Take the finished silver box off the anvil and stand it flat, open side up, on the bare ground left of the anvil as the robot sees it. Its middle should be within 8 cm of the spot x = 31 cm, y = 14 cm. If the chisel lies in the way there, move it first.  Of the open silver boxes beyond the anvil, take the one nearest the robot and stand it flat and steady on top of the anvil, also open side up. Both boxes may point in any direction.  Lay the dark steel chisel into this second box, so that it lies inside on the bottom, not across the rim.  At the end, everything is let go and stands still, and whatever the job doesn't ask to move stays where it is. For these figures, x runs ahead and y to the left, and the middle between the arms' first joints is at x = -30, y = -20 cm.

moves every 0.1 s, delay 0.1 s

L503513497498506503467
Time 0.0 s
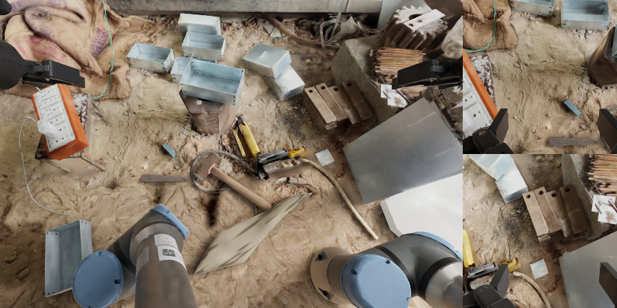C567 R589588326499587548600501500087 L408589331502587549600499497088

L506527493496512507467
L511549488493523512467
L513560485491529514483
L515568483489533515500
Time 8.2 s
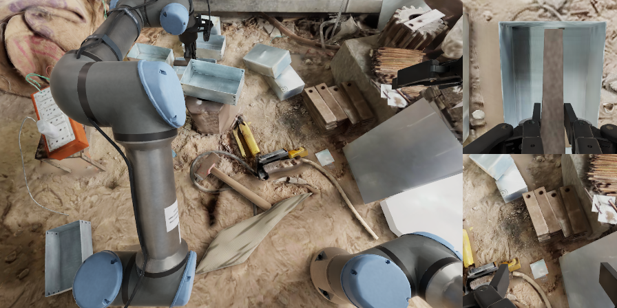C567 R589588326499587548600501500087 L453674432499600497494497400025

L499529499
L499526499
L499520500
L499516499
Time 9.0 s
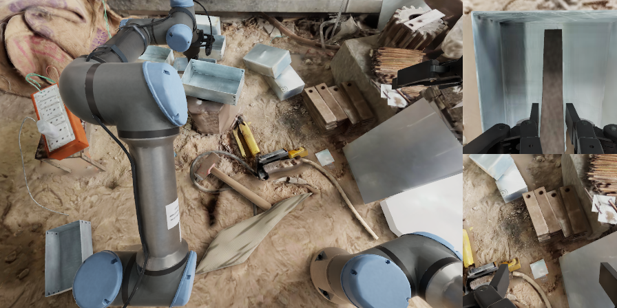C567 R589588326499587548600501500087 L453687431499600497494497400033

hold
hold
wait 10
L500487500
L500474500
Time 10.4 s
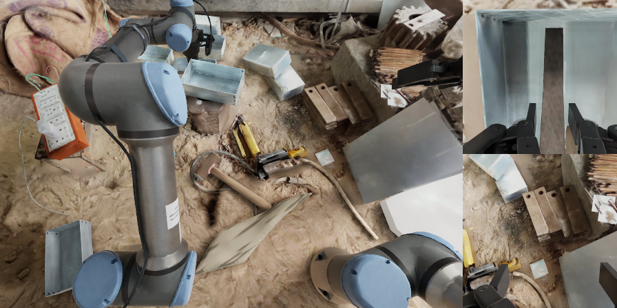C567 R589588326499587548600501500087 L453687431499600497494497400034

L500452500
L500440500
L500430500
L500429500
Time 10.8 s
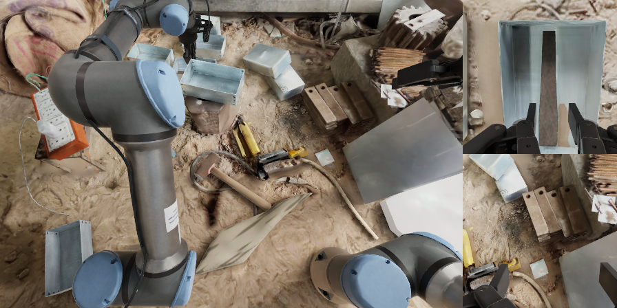C567 R589588326499587548600501500087 L453669431499600497494497400034

L501430497
L502430494
L506433483500502500500
L509435476
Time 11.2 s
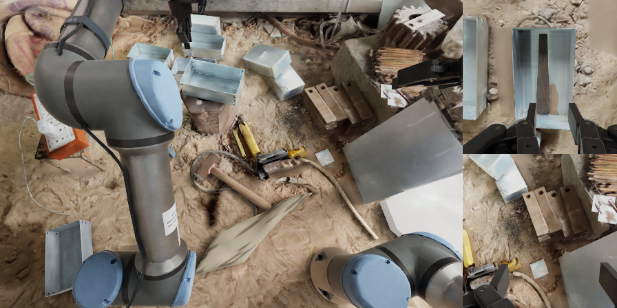C567 R589588326499587548600501500087 L453641429499600497494497400034

L515446461500504500506
L517454453501504500506
L521469441501506499505
L522478438501506499500
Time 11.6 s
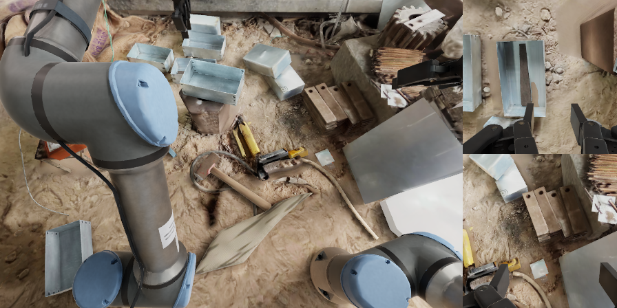C567 R589588326499587548600501500087 L458625416499600497490497401040

L524491434501506499500
L524496434501506500500
L524501433501506500500
L524502433501506499500
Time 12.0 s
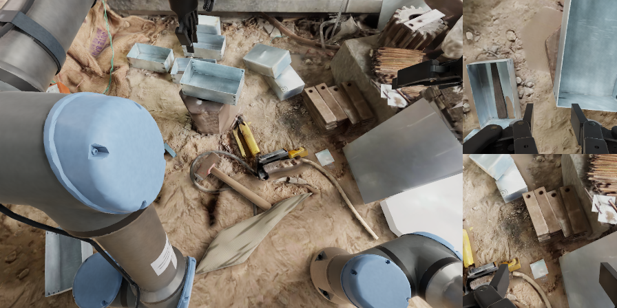C567 R589588326499587548600501500087 L466620392500600499482499402040

L524503434501506499500
L523503435501506499500
L519502450500505500500
L514502462500504500500
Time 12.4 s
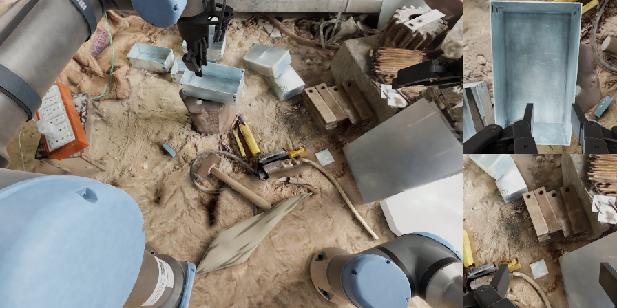C567 R589588326499587548600501500087 L475621366500600500474500403040

L507501483
L503502491
hold
hold
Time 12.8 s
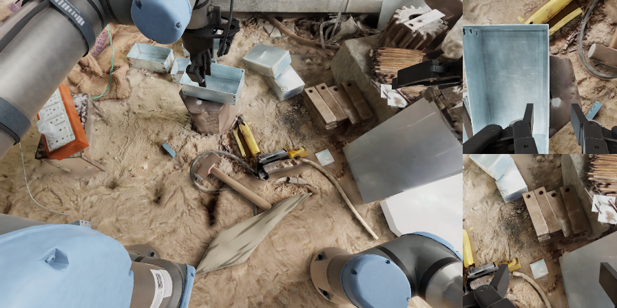C567 R589588326499587548600501500087 L477621362500600500473500404040

hold
L501511501
L501520501
L501528501
L500529500
L500530500
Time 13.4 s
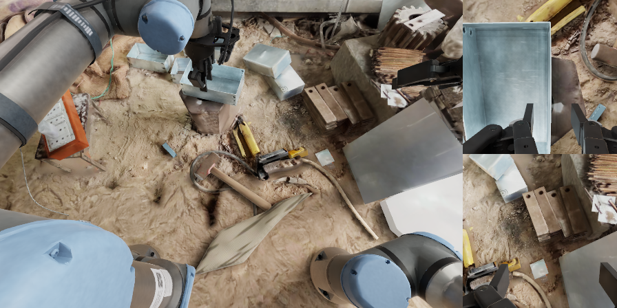C567 R589588326499587548600501500087 L477627362500600500473500404040

L500530500
L501527500
L501524500
L501514500500500500460
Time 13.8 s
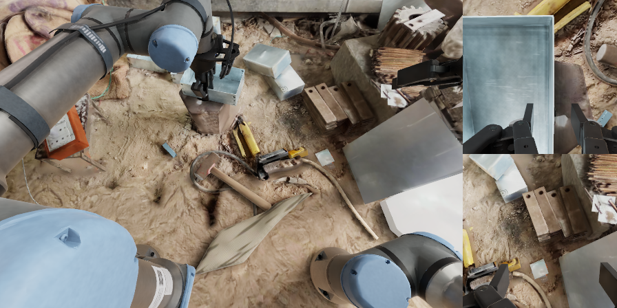C567 R589588326499587548600501500087 L477637362500600500473500404040

L500507500500500500460
L500501500500500500460
L500501500500500500476
L500501500500500500492
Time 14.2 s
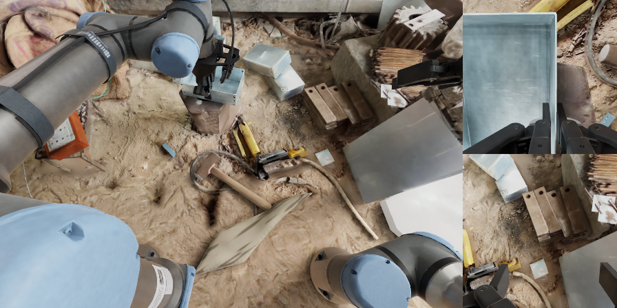C567 R589588326499587548600501500087 L477640362500600500473500404006

hold
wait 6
L500489500
L500478500
L500470500
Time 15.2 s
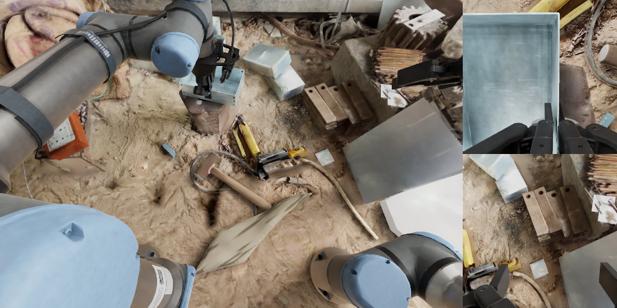C567 R589588326499587548600501500087 L477638362500600500473500404004

L500471500
L500482500
L500491501
hold
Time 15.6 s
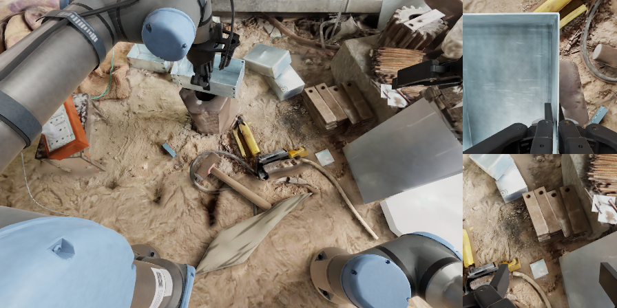C567 R589588326499587548600501500087 L477630362500600500473500404004

hold
L487497503
L474495505
L451492509
L439491510
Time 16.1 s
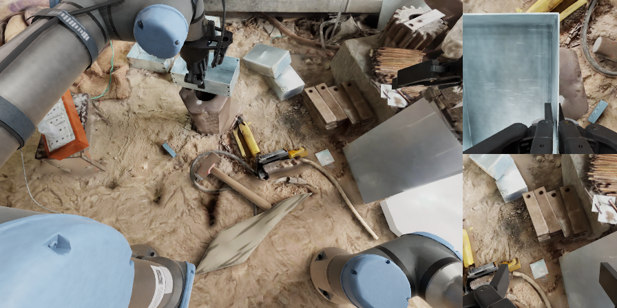C567 R589588326499587548600501500087 L471628363500600500472500404004

L430489513
L430489512
L429493513
L428497513
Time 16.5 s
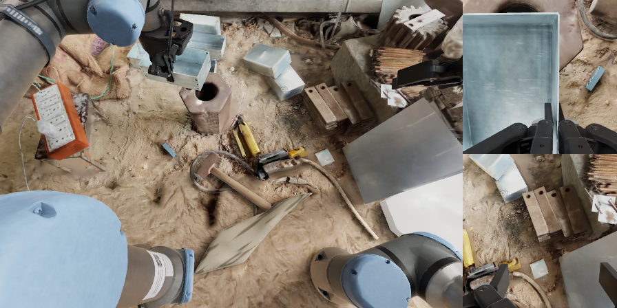C567 R589588326499587548600501500087 L447625367500600500473500404004

L431510513
L433521513
L445541510
L454553509
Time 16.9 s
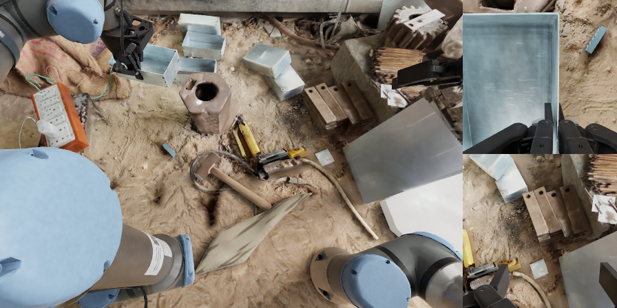C567 R589588326499587548600501500087 L422629372500600500473500404004

L471566505
L480569504
L492572501
L496571500
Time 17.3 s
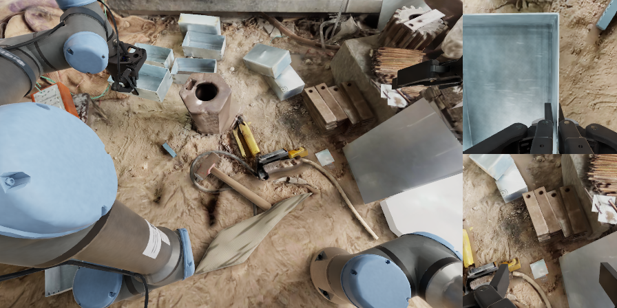C567 R589588326499587548600501500087 L412652374500600500473500404004

L500556500
L500542500
L500520500
L500510499
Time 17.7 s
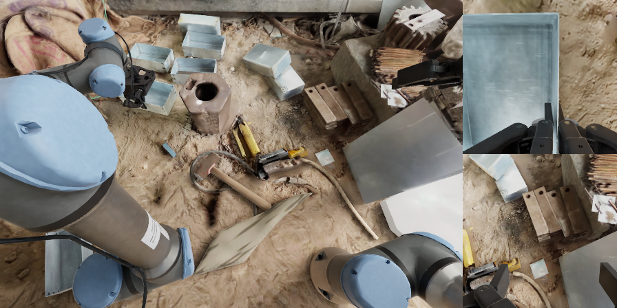C567 R589588326499587548600501500087 L411670374500600500473500404004

hold
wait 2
L500509500
L500518500
L500523500
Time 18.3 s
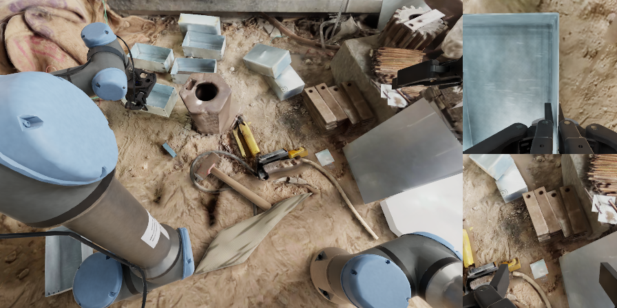C567 R589588326499587548600501500087 L411673374500600500473500404004

L500520500
L500515500
L500513500
L500508500500500500526
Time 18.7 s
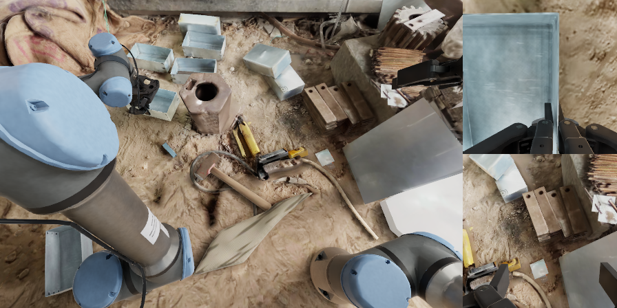C567 R589588326499587548600501500087 L411680374500600500473500404004

L500505500500500500526
L501501500500500500526
L501501499500500500515
hold
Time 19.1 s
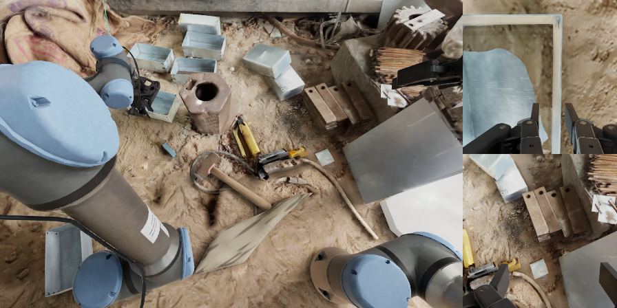C567 R589588326499587548600501500087 L411681374500600500473500404029

hold
hold
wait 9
L500487501
L500473501
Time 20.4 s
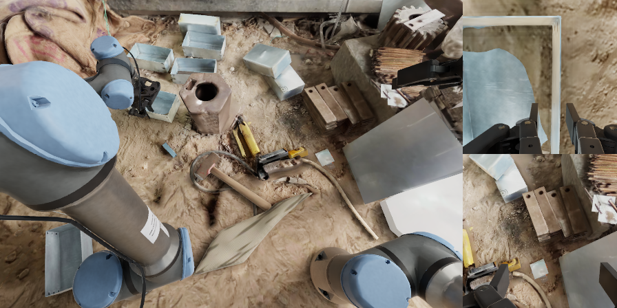C567 R589588326499587548600501500087 L411681374500600500473500404030

L506453508
L513444515500498500500
L529455532500496500510
L539473542500494500510
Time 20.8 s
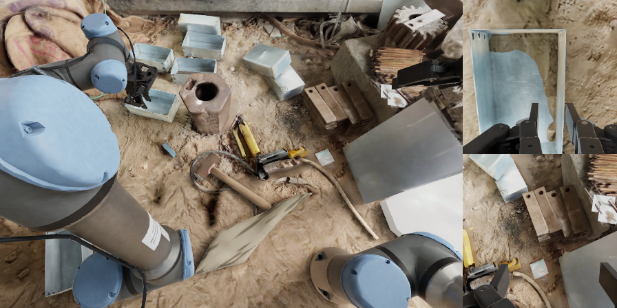C567 R589588326499587548600501500087 L414665377500600500474501403030

L547495551499493500510
L547503551499493500500
L548510552499493500500
L548510551500493500500
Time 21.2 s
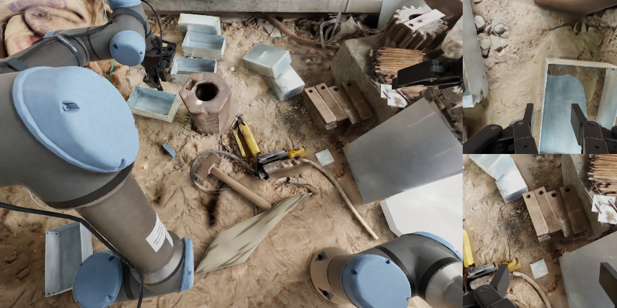C567 R589588326499587548600501500087 L431662395500600500482500402040

L547510551500493500500
L546510550500493500500
L537509540499495500500
L527507529499496500500
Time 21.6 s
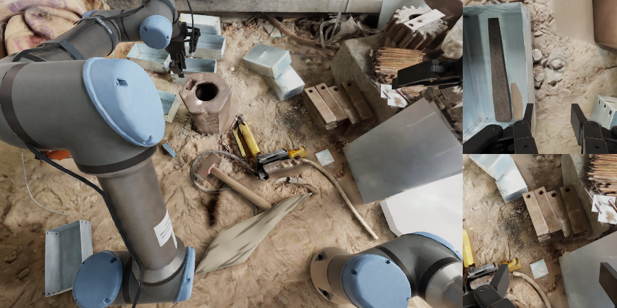C567 R589588326499587548600501500087 L447664413500600501491501400040

L513504513
L505503505
L500503499
L499502500
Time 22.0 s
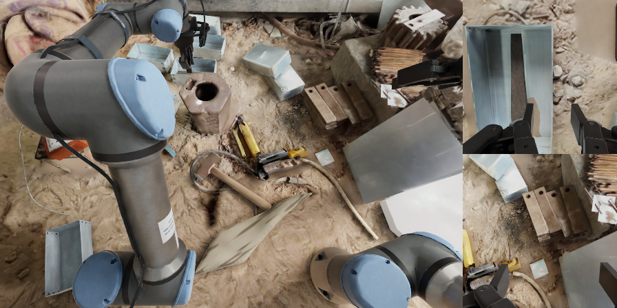C567 R589588326499587548600501500087 L452666419500600500493500400040

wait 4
L499514499
L499525499
L500536499
L500536500
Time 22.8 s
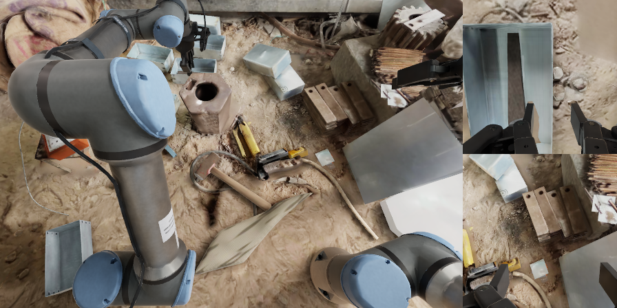C567 R589588326499587548600501500087 L452671419500600500493500400040

L500535500
L500531500
L500519499500500500460
L500509499500500500460
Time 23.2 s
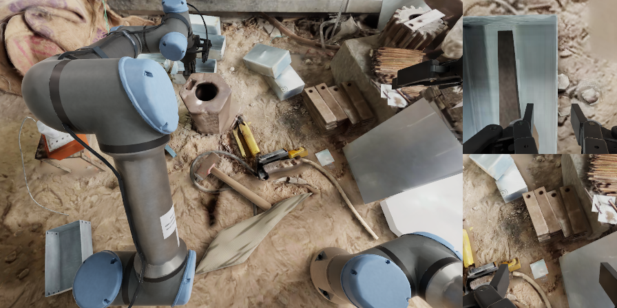C567 R589588326499587548600501500087 L452682419500600500493500400040

L500501499500500500460
L500500500500500500476
L500500500500500500492
hold
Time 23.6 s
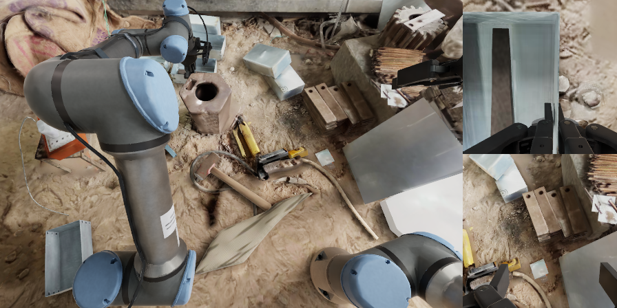C567 R589588326499587548600501500087 L452684418500600500493500400004

hold
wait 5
L500488500
L500477500
L500468500
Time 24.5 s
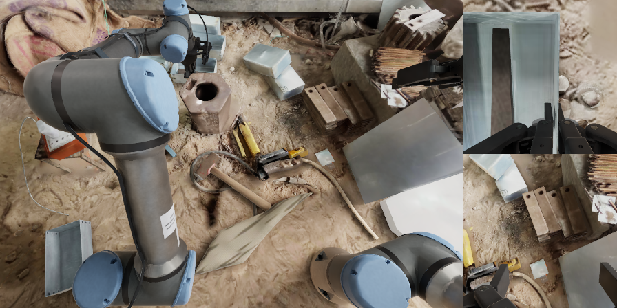C567 R589588326499587548600501500087 L452682418500600499493499400004

L500468501
L500480501
L500490501
L500498500
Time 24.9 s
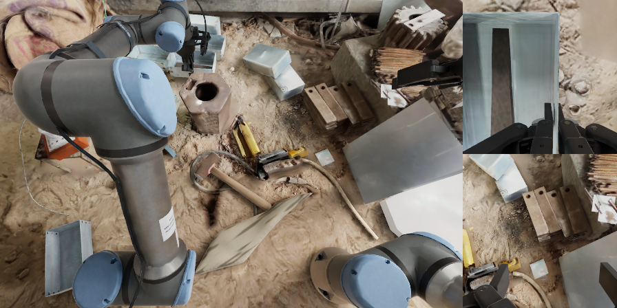C567 R589588326499587548600501500087 L452674418500600500493500400004

L500498500
L500498500
L500498500
L500498500
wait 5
L500490500
L500480500
